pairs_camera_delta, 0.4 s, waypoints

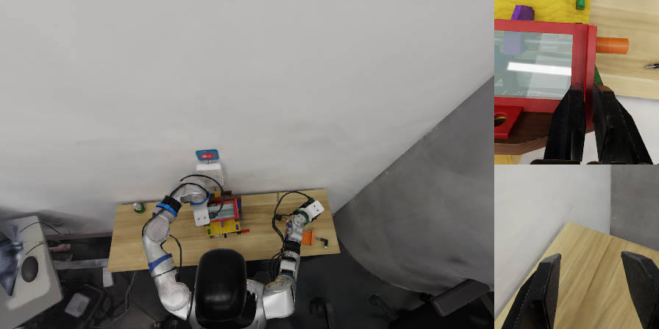R 298 180 1146, 67 -30 68, 57 79 -21, 43. L -168 173 993, -1 49 87, -99 14 -9, 6. Camera 1205, 2 -43 -90

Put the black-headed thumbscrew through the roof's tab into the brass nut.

R: position x=-41 y=+31 z=+18 rotation rx=-1.3 ry=-17.4 rz=+35.4 grip=+1 | L: position x=+0 y=+0 z=+0 rotation rx=+0.0 ry=-0.5 rz=-0.3 grip=-6
